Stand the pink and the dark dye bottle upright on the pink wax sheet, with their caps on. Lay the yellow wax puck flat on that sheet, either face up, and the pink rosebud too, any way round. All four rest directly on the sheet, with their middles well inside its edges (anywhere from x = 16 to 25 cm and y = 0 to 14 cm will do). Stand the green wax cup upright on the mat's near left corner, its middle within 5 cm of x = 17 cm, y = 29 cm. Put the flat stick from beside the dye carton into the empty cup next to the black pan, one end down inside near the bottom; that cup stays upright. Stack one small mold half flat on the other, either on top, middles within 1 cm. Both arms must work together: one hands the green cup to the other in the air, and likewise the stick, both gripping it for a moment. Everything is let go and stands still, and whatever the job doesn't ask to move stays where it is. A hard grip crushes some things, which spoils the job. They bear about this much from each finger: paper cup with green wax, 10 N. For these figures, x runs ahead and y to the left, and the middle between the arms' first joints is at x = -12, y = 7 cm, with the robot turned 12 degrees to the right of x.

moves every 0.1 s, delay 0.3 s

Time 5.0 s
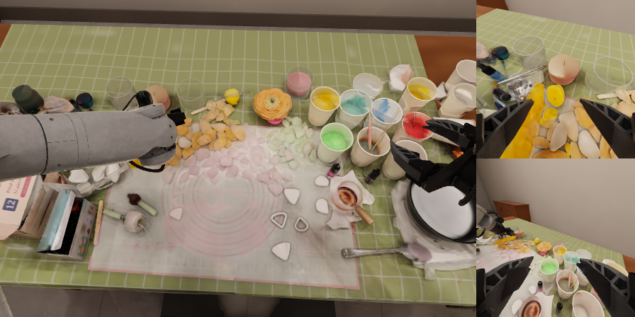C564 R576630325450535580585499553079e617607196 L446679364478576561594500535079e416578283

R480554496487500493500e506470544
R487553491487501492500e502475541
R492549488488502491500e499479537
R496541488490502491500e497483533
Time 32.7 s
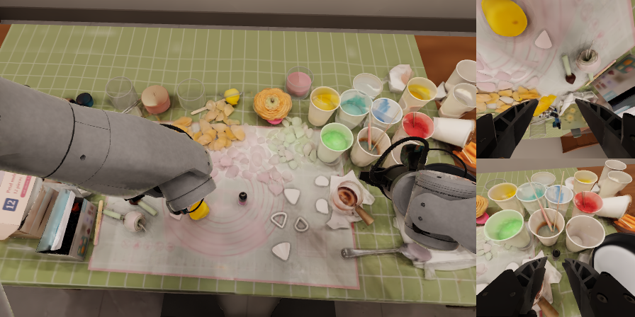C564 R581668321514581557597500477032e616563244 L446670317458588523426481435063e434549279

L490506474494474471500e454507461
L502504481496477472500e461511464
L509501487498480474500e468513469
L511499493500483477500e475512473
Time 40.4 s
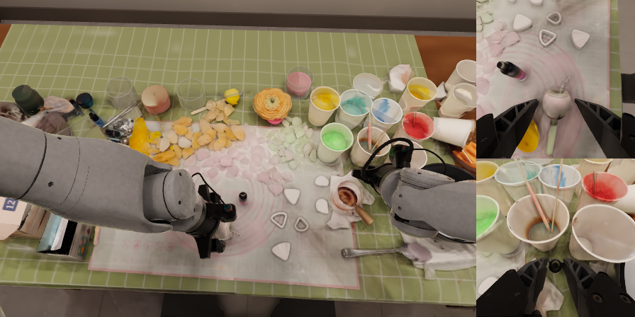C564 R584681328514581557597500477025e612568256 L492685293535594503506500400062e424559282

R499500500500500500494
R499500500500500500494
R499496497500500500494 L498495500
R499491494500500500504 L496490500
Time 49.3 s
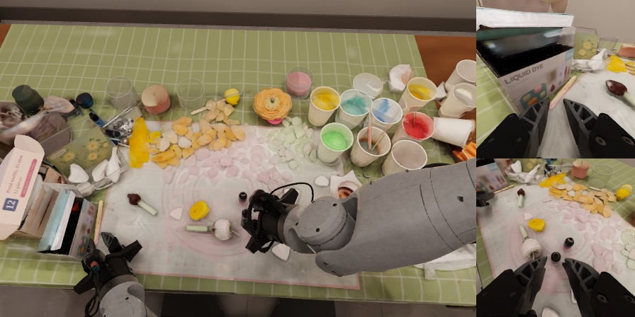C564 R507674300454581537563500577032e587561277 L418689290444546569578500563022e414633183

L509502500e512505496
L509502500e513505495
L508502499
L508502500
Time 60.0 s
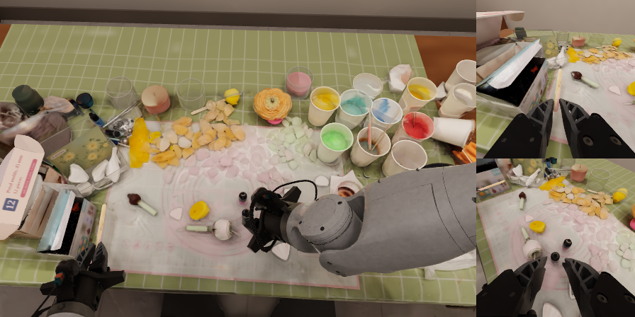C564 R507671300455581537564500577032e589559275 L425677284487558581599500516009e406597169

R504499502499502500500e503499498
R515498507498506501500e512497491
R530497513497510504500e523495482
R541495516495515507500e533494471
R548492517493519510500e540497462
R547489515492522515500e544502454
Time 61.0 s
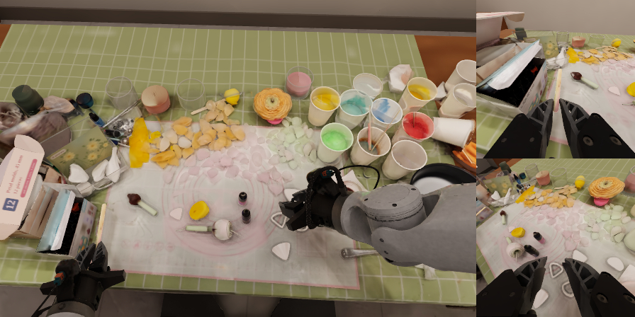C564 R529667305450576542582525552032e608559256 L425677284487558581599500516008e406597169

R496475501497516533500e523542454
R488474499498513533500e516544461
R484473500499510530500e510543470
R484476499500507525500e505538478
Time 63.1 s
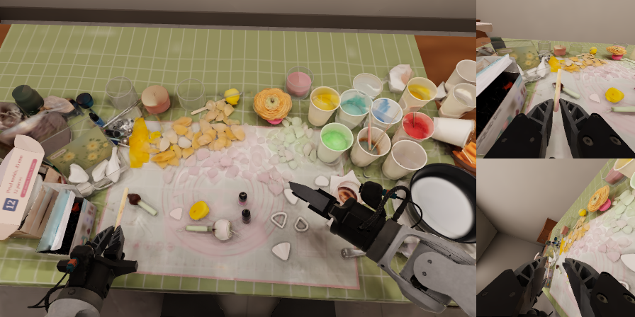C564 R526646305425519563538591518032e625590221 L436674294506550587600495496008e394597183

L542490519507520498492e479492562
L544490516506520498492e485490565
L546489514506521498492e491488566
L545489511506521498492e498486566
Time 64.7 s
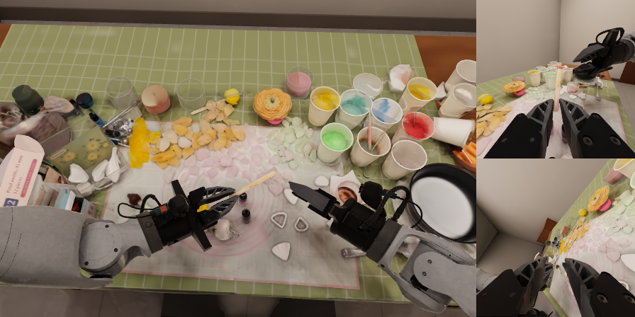C564 R526646305425519563538591518032e625590221 L500656305586520546547499412008e399577268

hold
hold
hold
hold
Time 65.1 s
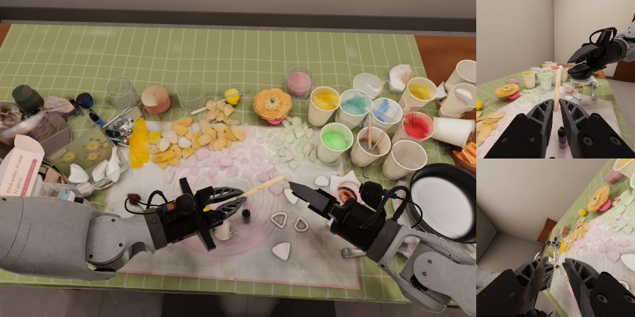C564 R526646305425519563538591518032e625591221 L503655304589520542543500410008e402575272

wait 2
R497500504499499500495
R493500508499498501495
R491498511 Le493506493
R491499511 Le491508492
R494498507
R495498506
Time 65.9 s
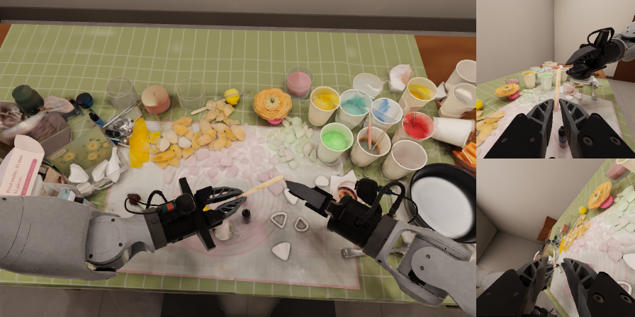C564 R524647307423520561538591517028e624595220 L503655304588521542543500410008e402575272

R493500506
R494500505
R494499505 Le493506493
R494501505 Le494506494
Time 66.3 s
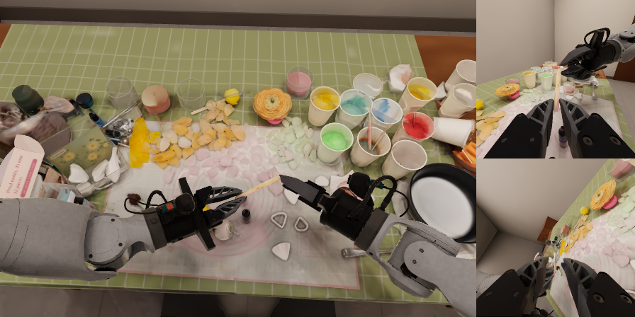C564 R521647309423520561537591518028e623603219 L503655304588520542543500410008e400576270

R495500504
R498499502499500500492
R499499501499500500492
R499499500500500501485
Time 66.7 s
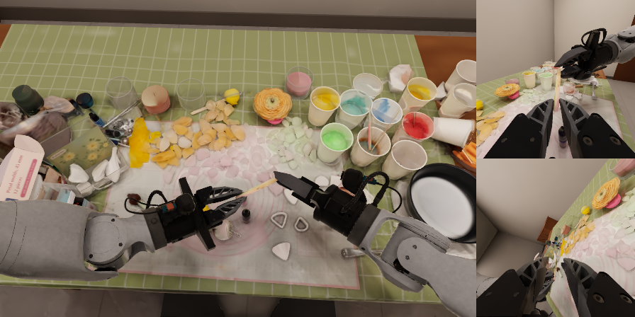C564 R519647311423519561537591518028e621609219 L503655304588520542543500410008e399577269

R499499500501499501486
R500500500500500500490
R501500500500500500493
R499498499
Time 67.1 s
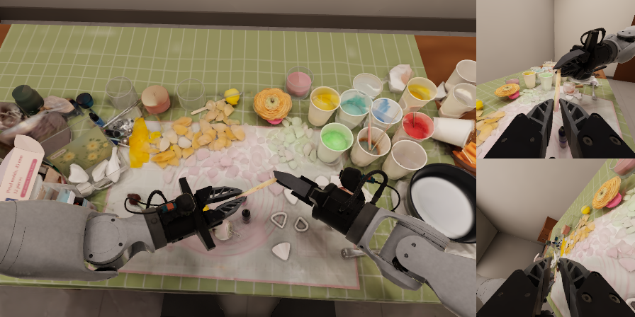C564 R518647312423519561537591517011e621610219 L503655304588521542543500410008e399577269

hold
hold
hold
hold
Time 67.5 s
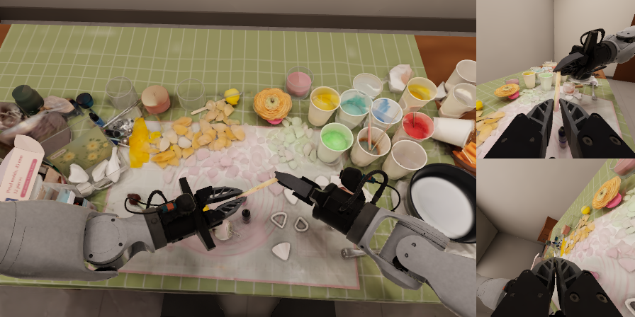C564 R519647312423519561537591517001e621610219 L503655304589520542543500410008e399578269

hold
hold
hold
L500500500500500500517
L500500500500500500517
L500500500500500499512
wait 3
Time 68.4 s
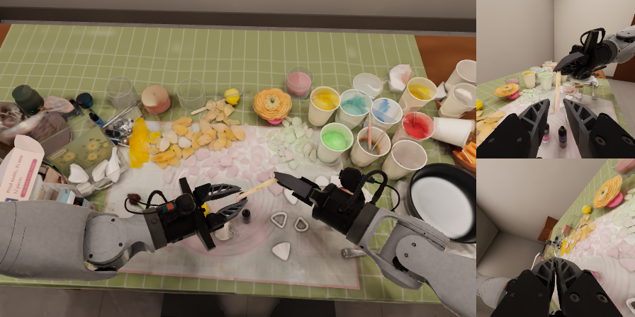C564 R518647312423519560536591518001e621610219 L503655304589520542543500410023e399578269

hold
R502498501 L500499500500500500524
R503496501 L500500500500500500524
R503494501 L500500500500500500513
R502495501
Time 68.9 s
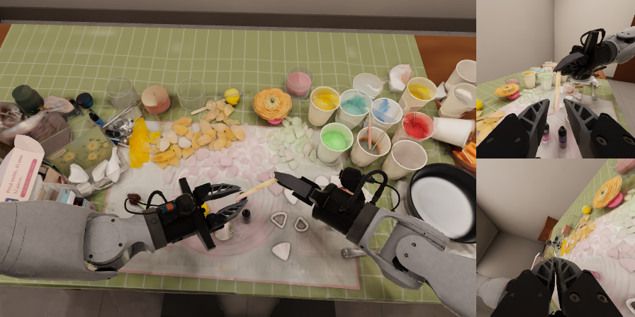C564 R519647312423519561536591518001e621610219 L503655304589520542543500410029e399578269

R502496501
R502496501
R502496501
R502497500
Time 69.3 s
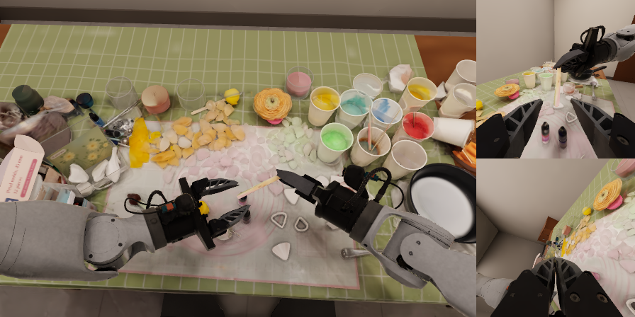C564 R519645312423519561537591518001e622608219 L503655304589520542543500410047e399578269

R502497500
R502497500
R501498500
R501498500
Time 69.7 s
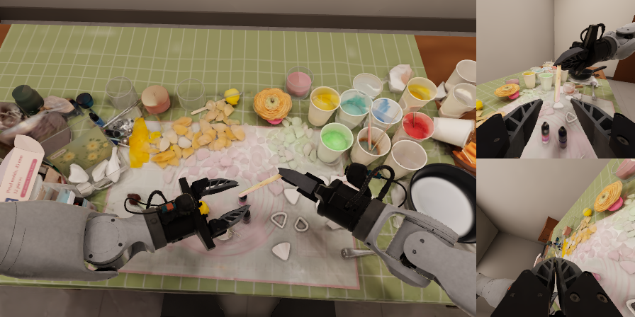C564 R520644312423519561537591518001e622606219 L503655304589520542543500410047e399578269

R501498501
R502497501
R502497501
R501497500
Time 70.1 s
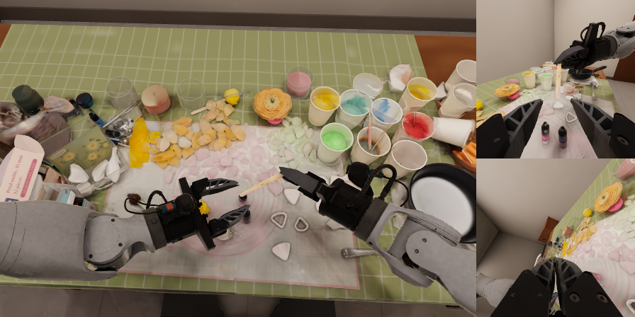C564 R521643312423519561537591518001e623605219 L503655304589520542543500410047e399578269

R501497500
R502497500
R502498501
hold
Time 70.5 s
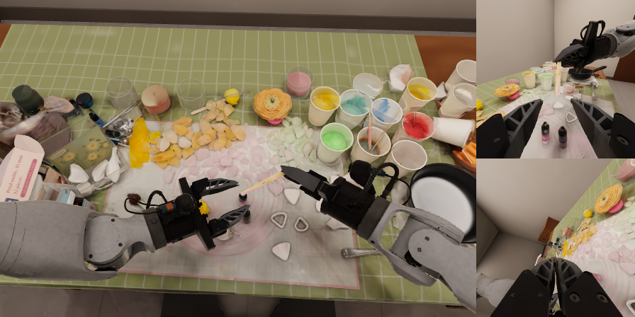C564 R521642313423519561537591518001e623603220 L503655304589520542543500410047e399578269

hold
hold
hold
R502499502501500499499e500499500
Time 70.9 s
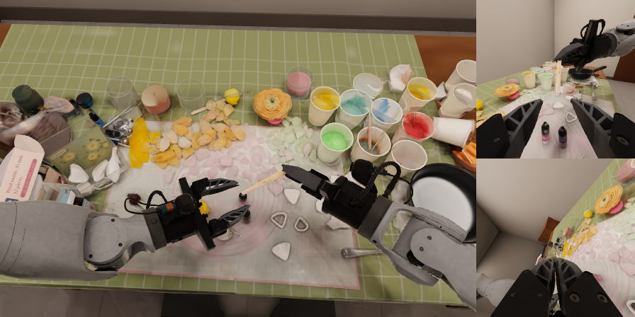C564 R522641313423519561537591518001e623602220 L503655304589520542543500410047e399578269

R507498507505499497499e501497501
R514497513510498493499e501495502
R521496519515496490499e501494503
R527493523518495487499e501492503
R534495526519495484499e502491503
R539495526520493481499e502489503
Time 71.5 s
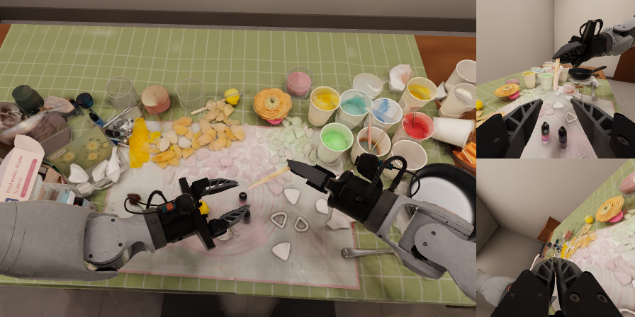C564 R525640316422518560542586529001e624601220 L503655304589520542543500410047e399578269

R546496527519493479499e502488503
R552496527517494477499e502488503
R558498525514494475499e501488502
R563498523511495475499e501487502
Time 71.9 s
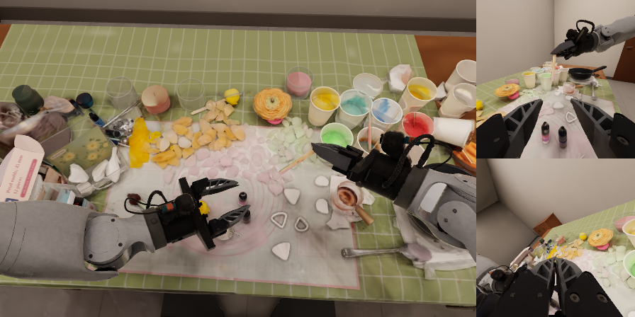C564 R539638324421522556556562555001e624597222 L503655304589520542543500410047e399578269

R567496522509497476499e501487501
R567494519507499477499e501488500
R565494515504501480499e501490500
R559492511502502483499e500491499
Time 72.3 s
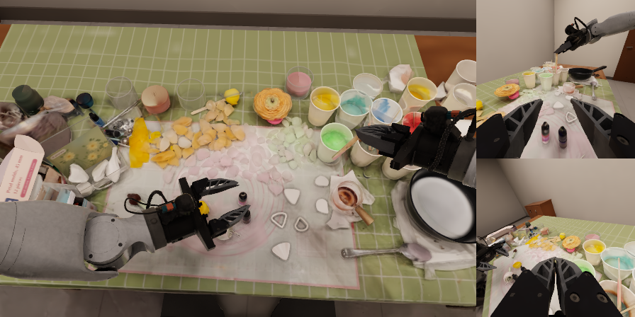C564 R563638332426541554566528570001e625592222 L503655304589520542543500410047e399578269

R551492508501503486499e500492499
R538493505500503490499e500494499
R523496502500502494499e500497499
R509498501e500499500
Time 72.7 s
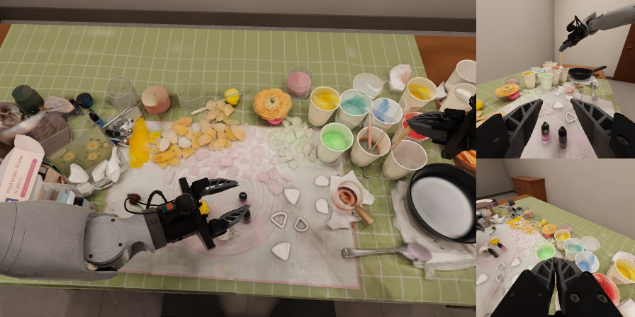C564 R588637336441558556571505570001e625588222 L503655304589520542543500410047e399578269

R503500500
hold
hold
hold
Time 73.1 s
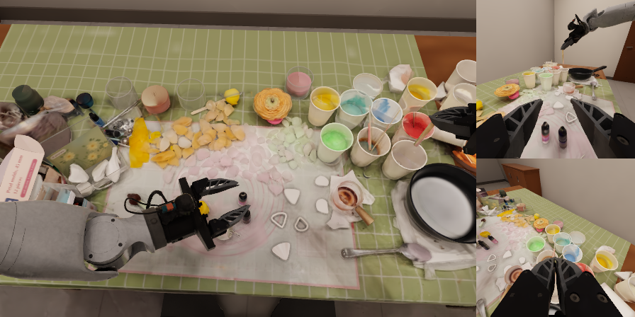C564 R596635337446562557573500569001e625586222 L503655304589520542543500410047e399578269

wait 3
L502503501500501502500e502499503
L507511505500505507500e510495511
L514518511501510512500e520490521
L520522517502513517500e531486528
L526524521501514520500e540483531
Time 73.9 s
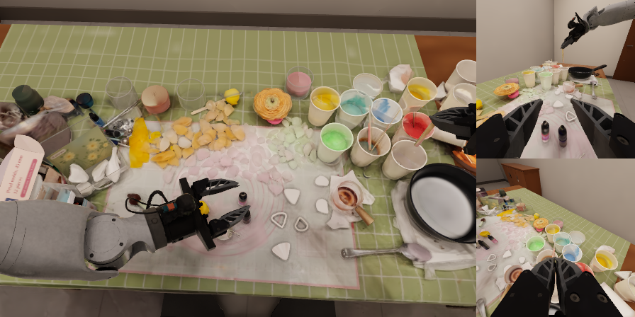C564 R596635337447563557573500569001e625586222 L504657304589523540541500409047e400577270

L533521522500515520500e549482532
L540515519499516519500e555482529
L545508514498515518500e558482524
L548502508497513516500e558484518
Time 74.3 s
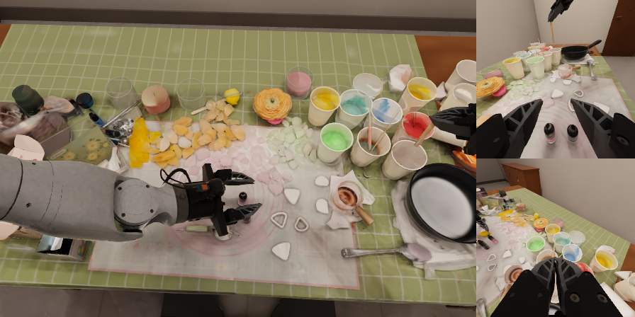C564 R596635337447563557573500569001e625586222 L512668310586546524523508403047e414571280

L548497499496511513500e555486512
L544494493495509510500e548490506
L536494491496507507500e537493503
L523495494498504504500e522497501
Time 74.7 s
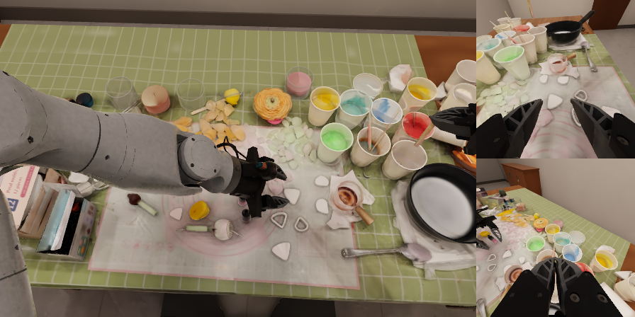C564 R596635337447563557573500569001e625586222 L530672313573568504501505400047e437565289

L509498498e509499500
L502499501
hold
hold
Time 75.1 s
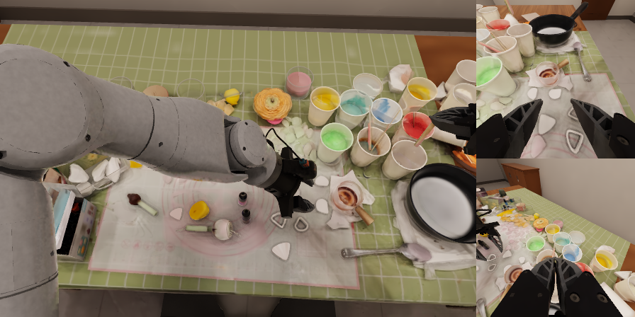C564 R596635337447563557573500569001e625586222 L542670309567574495492500400047e450562290

hold
R500505500
R501511500501500501499
R501515500
R501516499500500501499
R500514499
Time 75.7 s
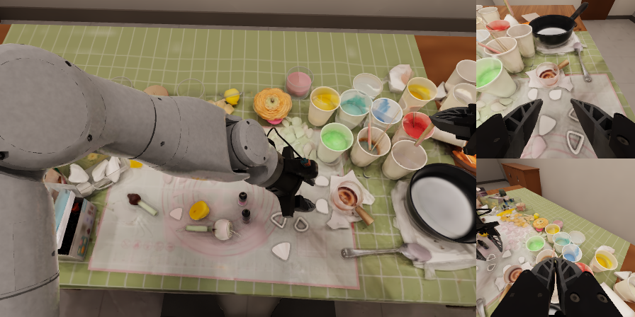C564 R596636337446562557573499569001e625587222 L542670309567574495492500400047e451562290

R500515499
R499515499 L503505500
R499515500500500501499 L505510500
R500515500 L506513499
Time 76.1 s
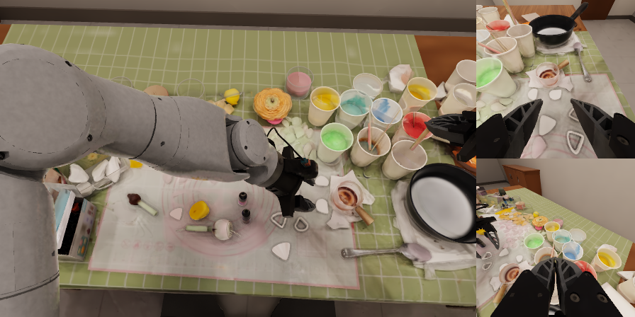C564 R597641337446561558572499569001e625588222 L542670309567575495492500400047e451562290

R500515499 L506513500
R499514499 L506513500
R499515499 L506512500
R499515500 L506512499e514505501
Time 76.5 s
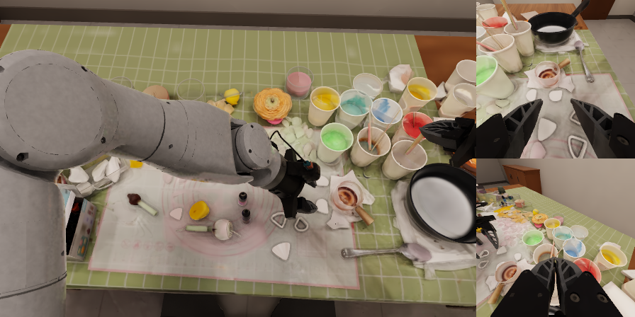C564 R597647337445560558572499569001e625591223 L544674309567574495492500400047e453565291

R500515500 L506513500e516505501
R500514500 L504514500
R500514500 L505513500
R499514499 L506512499
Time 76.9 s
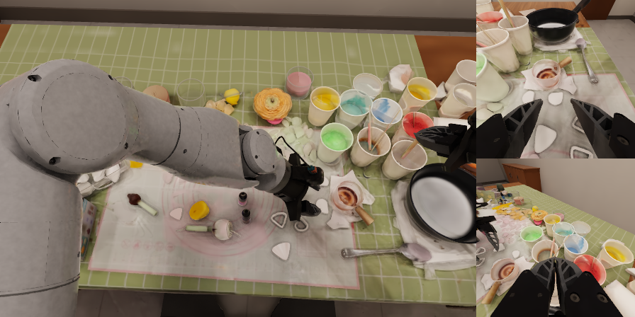C564 R597652337445561558572499569001e625594223 L547678309567574495492500400047e457568292

R499514499 L506512500
R499514499 L506512500e516506500
R499514500 L506512499e518504499
R500513500 L504512499
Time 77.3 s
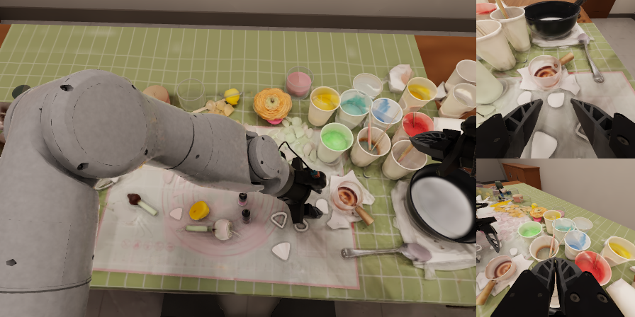C564 R597657337445560558572499569001e624597224 L549683309567574495492500400047e461571292

R499512500 L503510500
R499506500500501501525 L502506500500500500492
R499502500500501501525 L501502500500500500492
R500501500500500500516 L500501500500500500484
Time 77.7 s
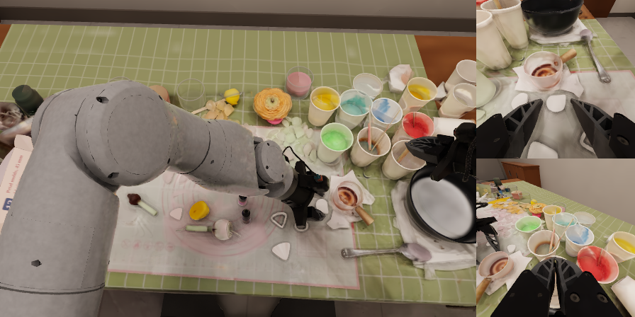C564 R597663336445561558572499569001e624600224 L552688309567574495492500400047e466574292

L500501500500500500484
L500501500500500500484
L500501499500500500484
L500501499500500500492
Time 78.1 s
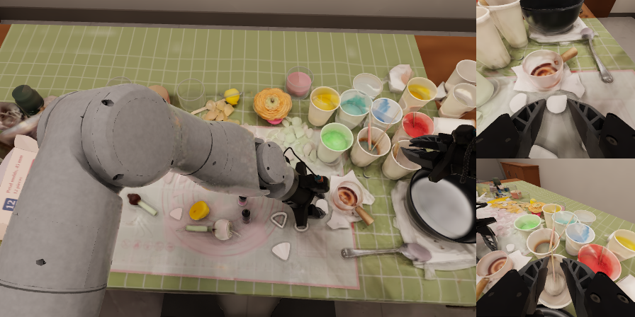C564 R597664336446560558573500569025e623600225 L552688309567574495492500400034e467575292

L500501499500500500492
R503496497500500500540 L500495499500500500492
R506493493500500500540 L500489499
R508491491500500500539 L500484500e503484496
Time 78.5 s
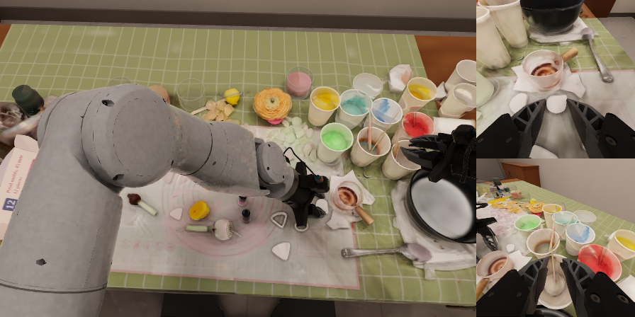C564 R597664337445560558573500569025e623600224 L552688309567574495492500400034e467574292

R508493491499500499520 L501483502e503484496
R507493492499499499508 L499491501
R505493494 L500497500
R504494495
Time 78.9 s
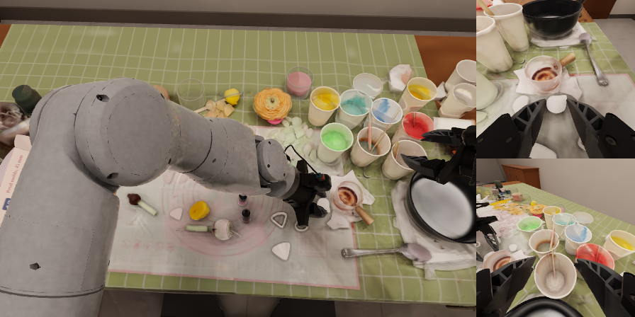C564 R599661334445560558573500568074e624595223 L552684309567574495492500400034e467571291

R503494496
R501494497
R500495498
R500496498
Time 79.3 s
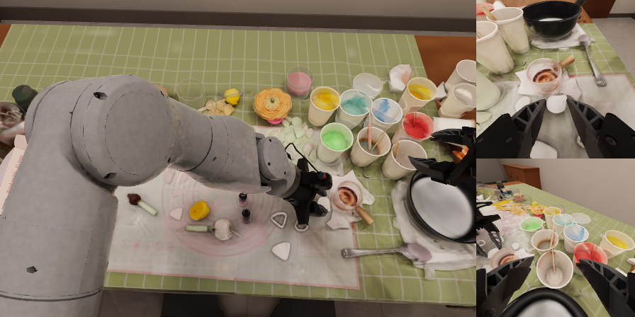C564 R601658332445560558573500569078e625590222 L552683309567574495492500400034e467569291

R500496498
R499496498
R498496498
R499497498 Le505497498
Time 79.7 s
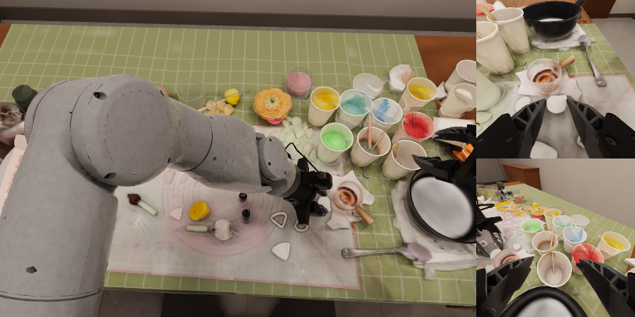C564 R602655332445560558573500569078e625587222 L552683309567574495492500400034e467569291

R499497499 Le505497498
R499497499 L498501500
R499498499
R499498499
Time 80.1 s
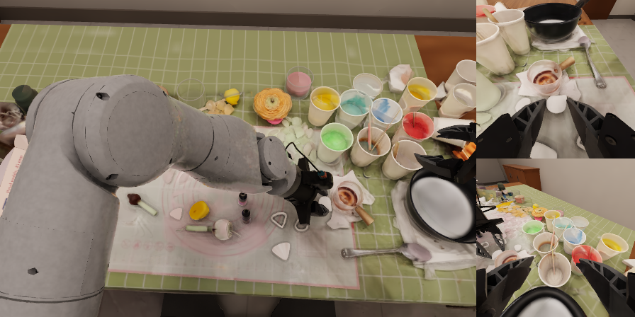C564 R602653332445560558573500569078e625586222 L552683309567574495492500400034e468569290

R499497499
R499497499
R499497499
R499497499
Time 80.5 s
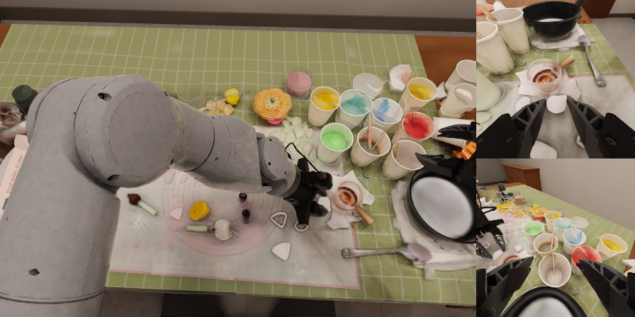C564 R602652332445560558573500569078e625585222 L552683309567574495492500400034e468569290

R499498499
R499498499
R499497499
R499497499
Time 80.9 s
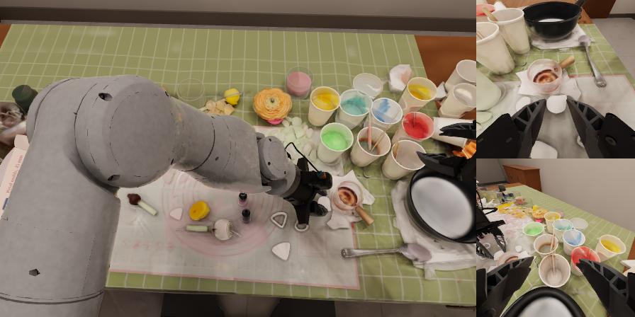C564 R602651332445560558573500569078e625583222 L552683309567574495492500400034e468569290

R498498499
hold
hold
hold
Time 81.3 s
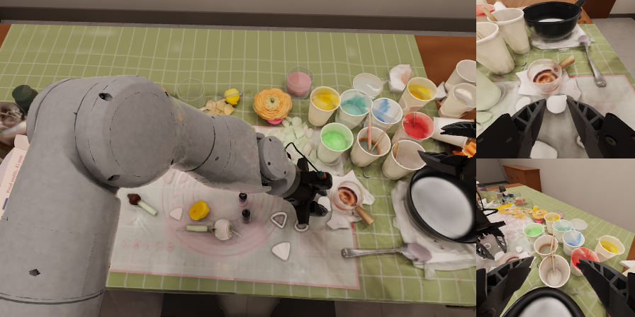C564 R602650332445560558573500569078e625583221 L552683309567574495492500400034e468569290

hold
L500500506500499500504
L501500511500497500500
L501501514500496500500
L501501513500496500500
L501500514500496500500
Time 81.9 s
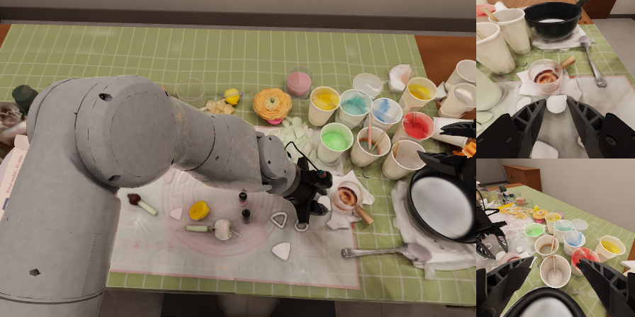C564 R601650331445560558572500569078e625582221 L552683310567574495493500400034e468569290

L501500514500496500500
L501500514500496499500
L501500513500496499500
L501500514500496500500
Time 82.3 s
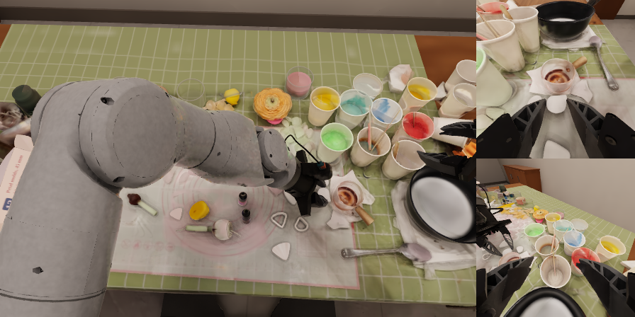C564 R601650331445560558572500569078e625582221 L553683315567575499499500400034e468570291

L502500514500496500500
L502499514500496500500
L502500512500496500500
L502503509500497499500
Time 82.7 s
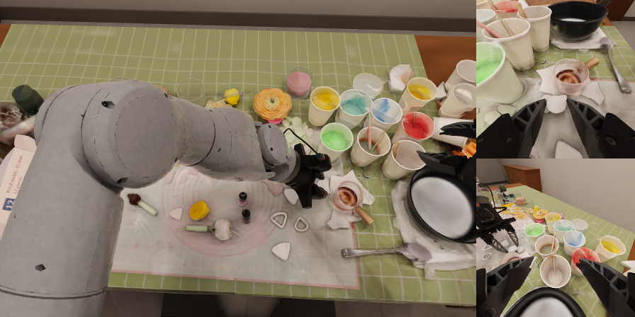C564 R601650331445560558572500569078e625582221 L553683320567574503504500400034e468572291

L502508505
L501508502e507505499
L500508501e508503499
L499505501501500501514
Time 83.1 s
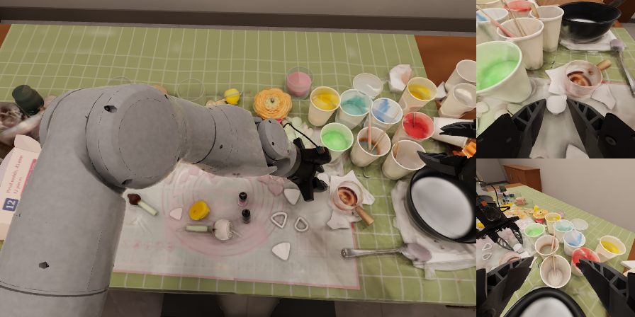C564 R601650331445560558572500569078e625582221 L553684325567574506509500400034e469574291

L499502502501499501512
L500500501500499500507
hold
hold
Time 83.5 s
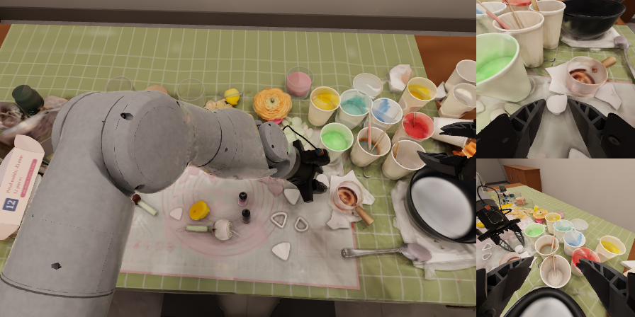C564 R601650331445560558572500569078e625582221 L554686325567574506509500400041e471575291

hold
L497495500500500500534
L494490500500500500534
L494487501500499499520
L495487502501497498500
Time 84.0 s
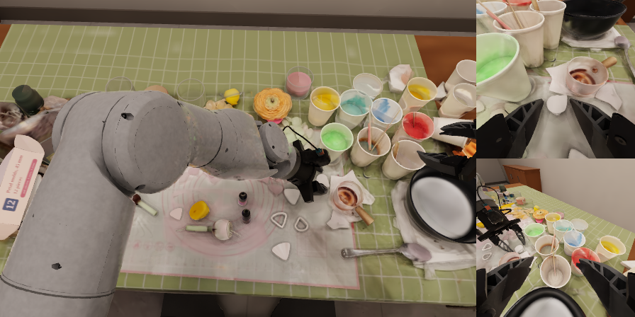C564 R601650331445560558572500569078e625582221 L553686325567574506510500400051e470575291

L496487505501495497500
L497487506501493497500
L498487508502492496500
L500487506501492496500
